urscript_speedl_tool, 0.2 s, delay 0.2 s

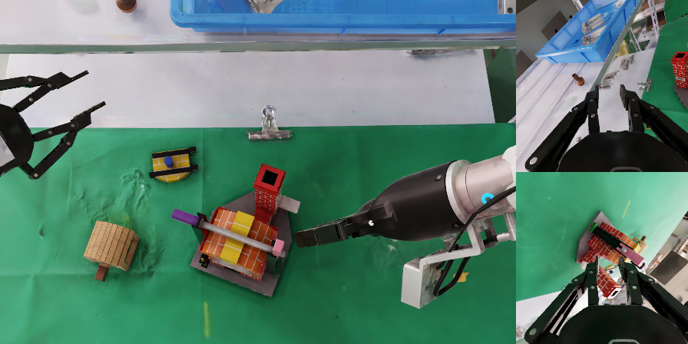R 74 745 169, -62 79 -1, -72 -57 -38, 34. L -206 597 311, 72 28 64, 43 54 -72, 36. Camera 891, 0 94 33, 100 0 0

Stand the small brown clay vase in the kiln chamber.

speedl(in_tool([0.081, 0.004, -0.030, -0.72, -0.29, 1.11]), a=5) # right
rq_move(165) # right
speedl(in_tool([0.013, -0.116, 0.109, 0.67, 0.41, -0.90]), a=5) # left
rq_move(160) # left
